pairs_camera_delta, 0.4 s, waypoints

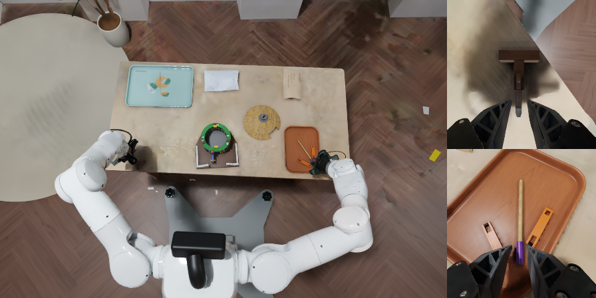R 433 60 1398, -24 -18 96, 86 -50 12, 19. L -445 30 1397, -4 21 98, -66 73 -19, 21. Camera 1398, -1 -26 -97

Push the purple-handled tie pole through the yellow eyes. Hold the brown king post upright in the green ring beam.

R: position x=-2 y=-1 z=+9 rotation rx=-0.2 ry=+0.3 rz=+0.5 grip=-1 | L: position x=+1 y=+3 z=+9 rotation rx=+0.0 ry=+0.2 rz=+0.1 grip=+1
